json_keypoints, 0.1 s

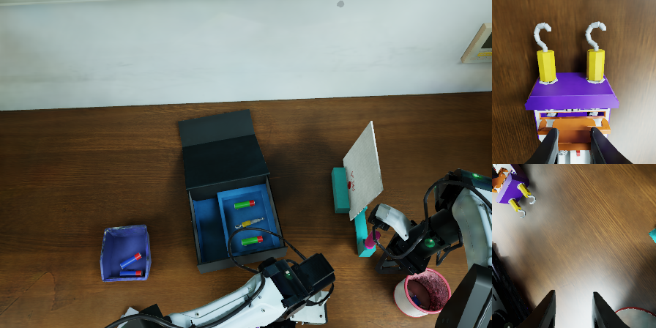R 255 -277 128, -20 51 -84, 64 -58 -51, 24. L 183 -56 54, -1 2 -100, -100 1 1, 19. Camera 60 -7 941, 47 0 -88, -3 -100 -1
{"right": {"points": [279.2, -338.2, 228.0, 241.5, -264.2, 138.7, 269.2, -289.6, 116.6]}, "left": {"points": [184.9, -58.1, 174.3, 163.9, -55.7, 54.6, 202.7, -56.1, 54.0]}}

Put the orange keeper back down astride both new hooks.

{"right": {"points": [279.2, -338.1, 228.0, 241.4, -264.0, 138.8, 269.3, -289.7, 116.5]}, "left": {"points": [187.0, -57.1, 174.4, 173.3, -54.6, 54.6, 198.3, -54.8, 54.3]}}
